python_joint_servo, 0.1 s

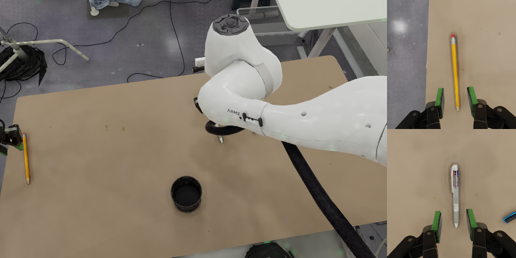R joints 12 23 14 -98 -6 121 28, 598 -132 72, 0 0 -100, 8 -100 0, 36. L joints -3 11 10 -116 -1 127 -3, 579 487 69, -1 1 -100, 20 -98 -1, 35. Camera 228 -1 752, 43 -7 -90, -16 -99 0
right.servo_j([0.207, 0.408, 0.249, -1.710, -0.105, 2.117, 0.489])
right.gripper.move(0.036)
left.servo_j([-0.047, 0.185, 0.182, -2.024, -0.025, 2.215, -0.053])
left.gripper.move(0.035)

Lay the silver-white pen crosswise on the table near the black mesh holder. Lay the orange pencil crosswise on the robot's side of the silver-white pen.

right.servo_j([0.208, 0.408, 0.248, -1.709, -0.108, 2.113, 0.490])
left.servo_j([-0.044, 0.190, 0.184, -2.017, -0.030, 2.212, -0.044])
